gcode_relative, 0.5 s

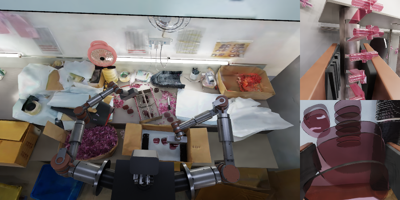R 271 -227 174, 11 -4 -99, -5 -100 3, 57. L 676 137 207, 39 -35 -85, 27 -84 47, 17. Camera -94 -12 1430, 52 0 -86, 4 -100 2

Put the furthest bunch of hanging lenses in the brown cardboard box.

T1 G91 G1 X-67.0 Y2.7 Z-77.2 A2.0 B3.7 C0.1 S53.9
T2 G91 G1 X0.0 Y0.0 Z0.0 A0.0 B0.0 C0.0 S13.7
